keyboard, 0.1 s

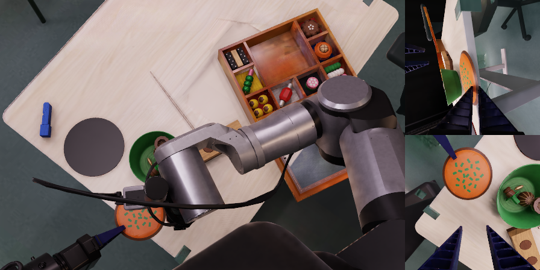R -51 1021 144, -17 99 -1, -10 -1 100, 41. L -177 1098 90, 75 43 50, -36 90 -23, 10. Camera 1105, 0 96 27, 100 0 0

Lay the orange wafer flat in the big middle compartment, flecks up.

R> x1 L> d1 r8 x10
